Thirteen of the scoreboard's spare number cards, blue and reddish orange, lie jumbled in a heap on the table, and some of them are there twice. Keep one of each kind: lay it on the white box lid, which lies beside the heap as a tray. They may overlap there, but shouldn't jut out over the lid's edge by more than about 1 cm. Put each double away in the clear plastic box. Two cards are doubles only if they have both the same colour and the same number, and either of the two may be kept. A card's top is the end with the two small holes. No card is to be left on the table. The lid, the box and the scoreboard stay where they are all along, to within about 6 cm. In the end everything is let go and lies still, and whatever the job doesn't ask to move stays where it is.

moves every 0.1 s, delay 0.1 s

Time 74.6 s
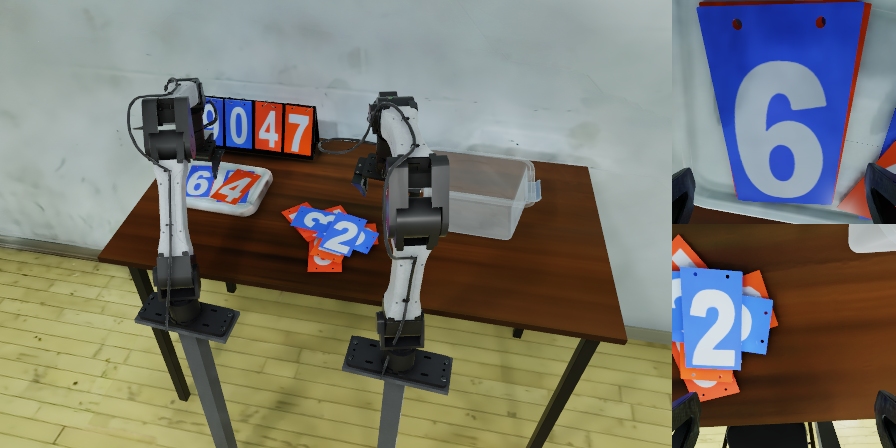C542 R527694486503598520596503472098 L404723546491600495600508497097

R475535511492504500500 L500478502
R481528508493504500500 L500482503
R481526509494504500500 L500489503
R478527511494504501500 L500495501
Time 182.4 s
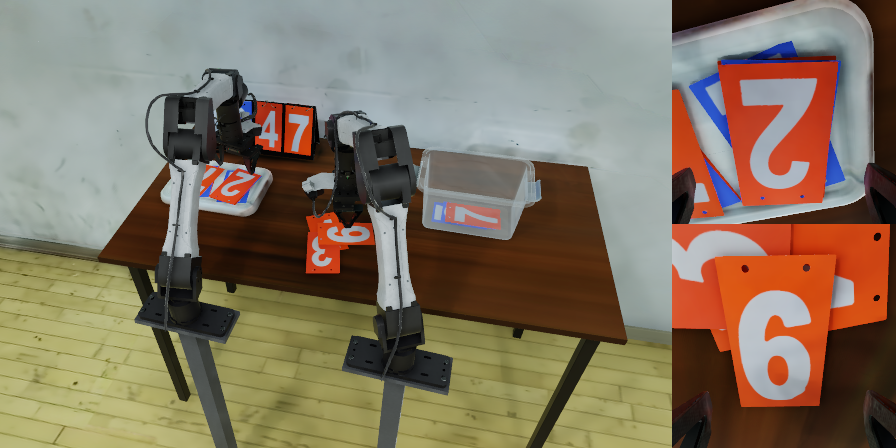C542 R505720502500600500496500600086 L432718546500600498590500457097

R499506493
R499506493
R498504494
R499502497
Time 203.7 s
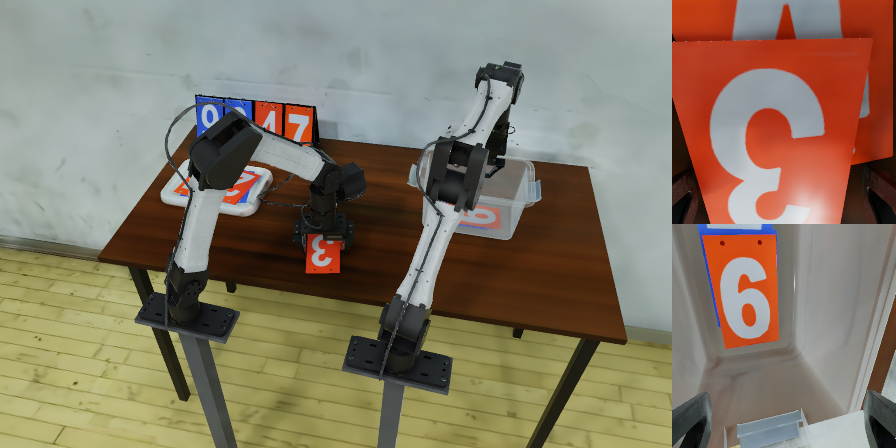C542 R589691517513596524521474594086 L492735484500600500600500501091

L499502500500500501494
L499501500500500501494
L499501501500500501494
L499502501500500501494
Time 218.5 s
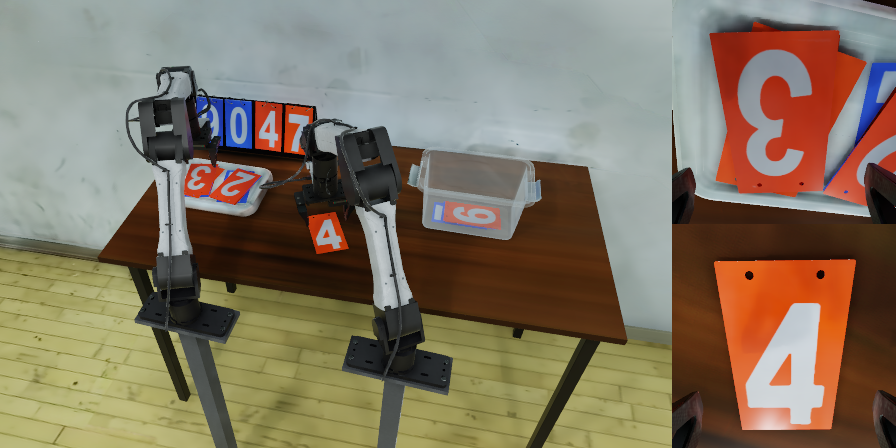C542 R493727503500600500597500524096 L404718549500600499600500497097

R500515498
R501512498
R502510499
R502511499
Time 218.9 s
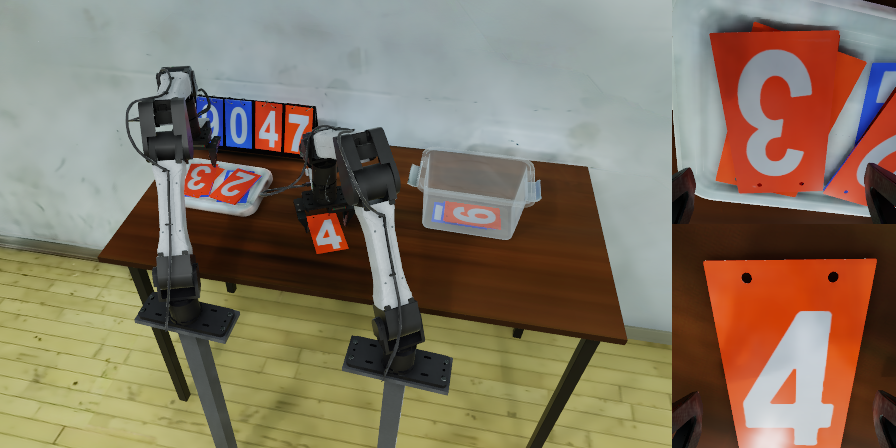C542 R493731502500600499597500524096 L404718549500600499600500497097

R502512499
R502512499
R502510499
R502507499
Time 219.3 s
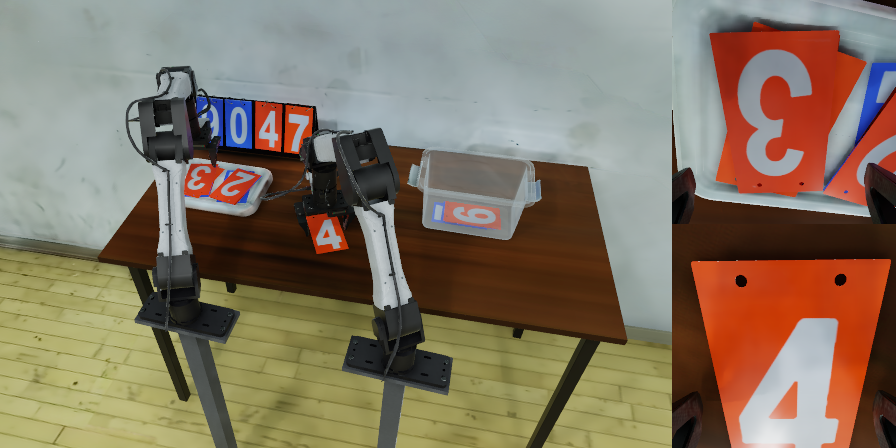C542 R493734502500600499597500524096 L404718549500600499600500497097

R501504500
R502503500
R501503500
R501503500
R501503500
R501502500
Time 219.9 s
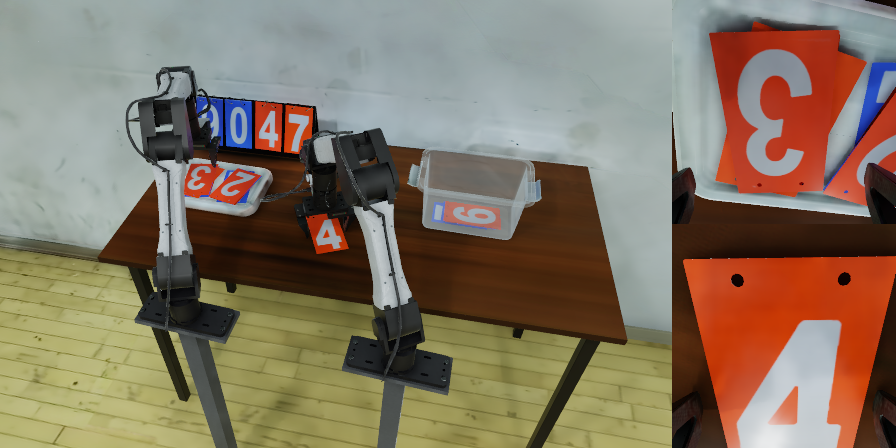C542 R493735502501600499597500524096 L404718549500600499600500497097

hold
hold
R501501500500499500495
R500501500500499500495
R500501500500499500494
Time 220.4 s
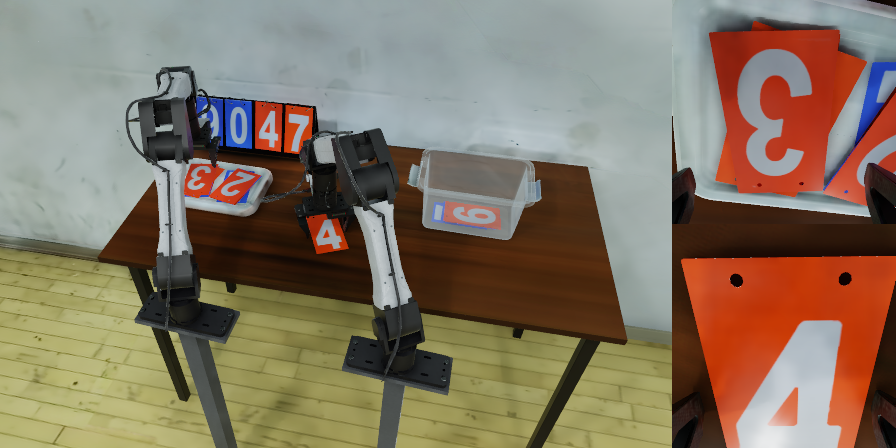C542 R493735502501600499597500524092 L404718549500600499600500497097

R501501500500499499494
R501501500500499500494
R501501500500500499494
R501501500500500499494
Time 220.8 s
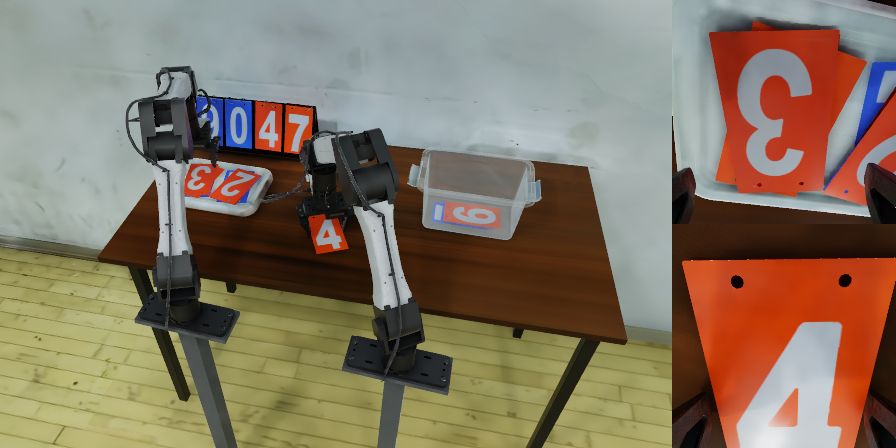C542 R493735502501600499597500524084 L404718549500600499600500497097

R501501500500500499494
R501501500500500500494
R501501499500500500494
R501501499500500499494
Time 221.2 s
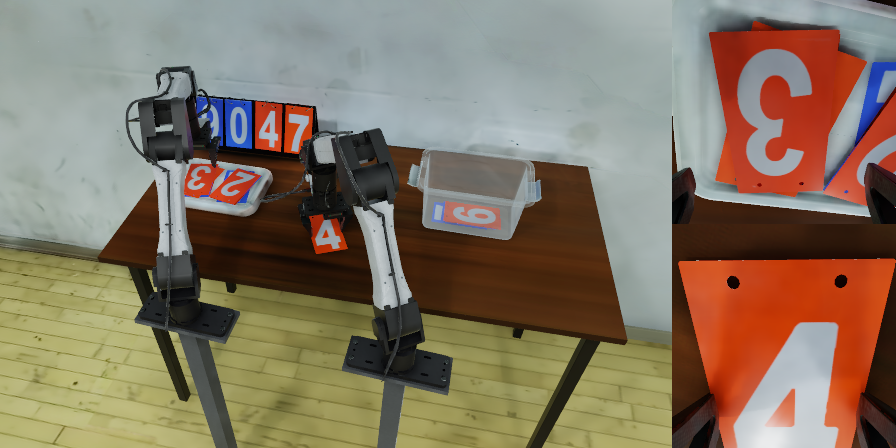C542 R493735502501600499597500524076 L404718549500600499600500497097

R501501499500500499494
R501501499500500499495
R501501499500500500495
R501495501502500500507
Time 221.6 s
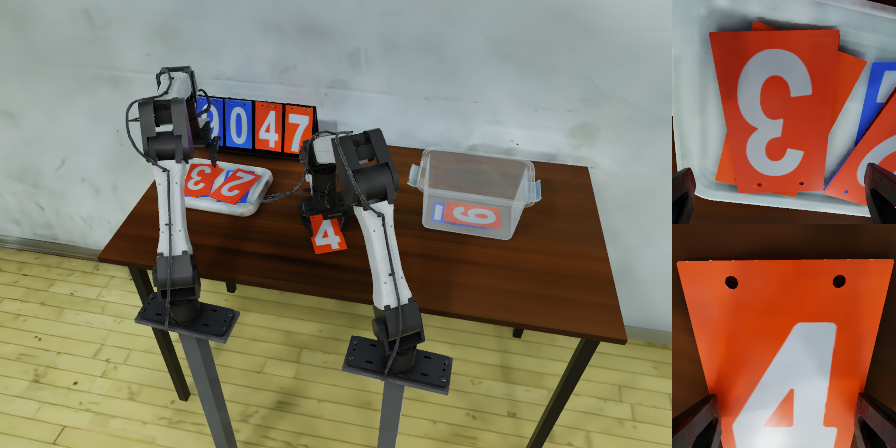C542 R493735502501600499597500524075 L404718549500600499600500497097

R500488502503500501500
R499474505507500502500
R498459509511500504500
R497460509511500504500
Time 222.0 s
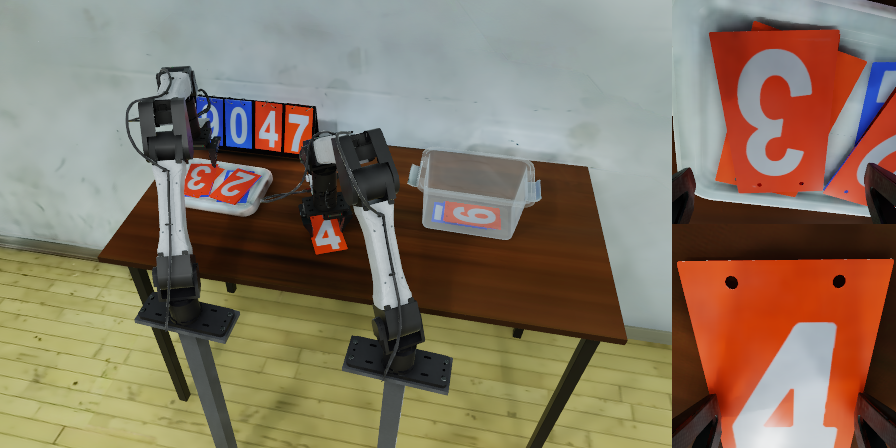C542 R493734501501600500597499524075 L404718549500600499600500497097

R496463511510500504500
R496473508507500503500
R497480506505500502500
R497480506505500503500
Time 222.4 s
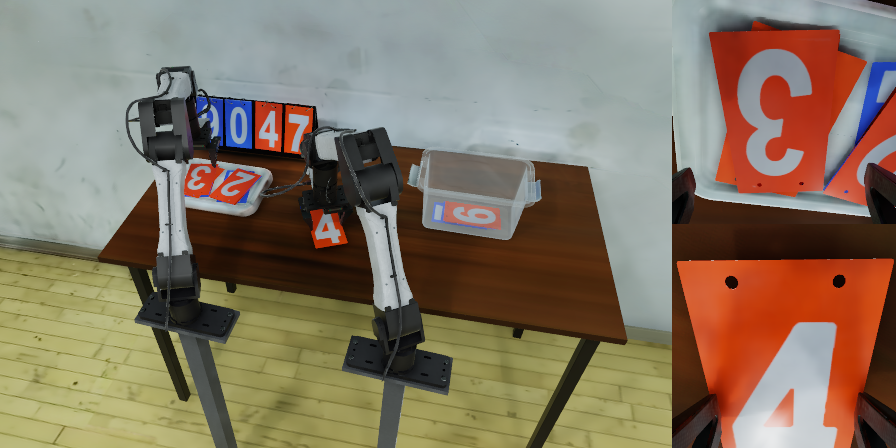C542 R493730503499600504597500524075 L404718549500600499600500497097

R497480506505500503500
R497481506505500503500
R497484505504500502500
R498490504
R498495503
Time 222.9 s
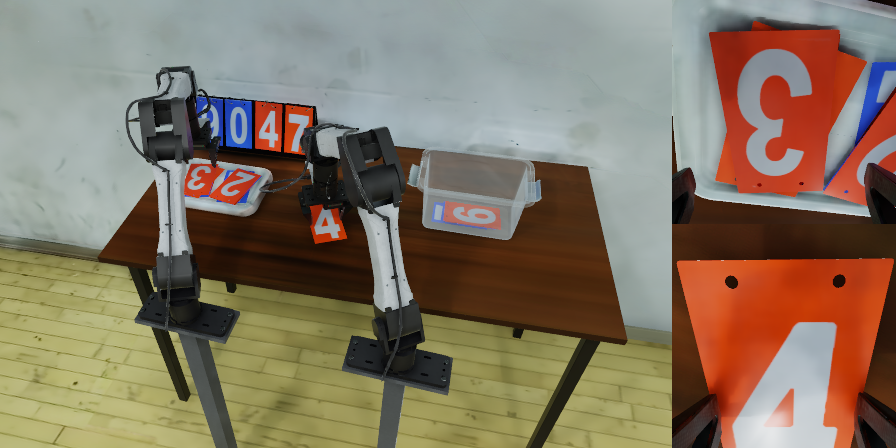C542 R492726504498600508597500524075 L404718549500600499600500497097

R498497503
R499498502
hold
hold
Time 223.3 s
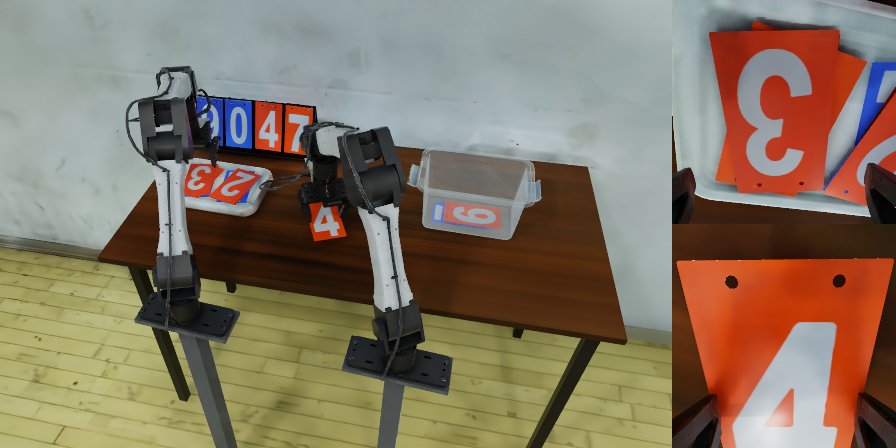C542 R492725505497600509597500524075 L404718549500600499600500497097

hold
R514483502500493499500
R529466503501487498500
R539451508503482498500
R546444512505480499500
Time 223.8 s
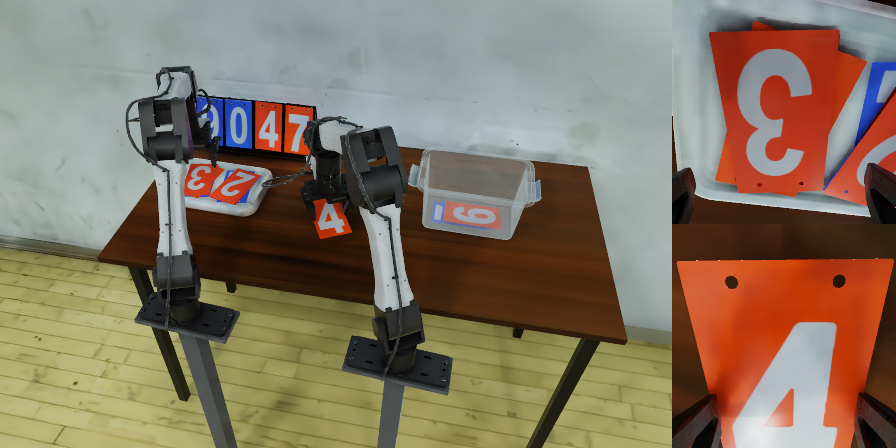C542 R498717504499600506595499532075 L404718549500600499600500497097

R546446512505477498500
R545451510503476497500
R548459509502474496500
R553464511503474496500
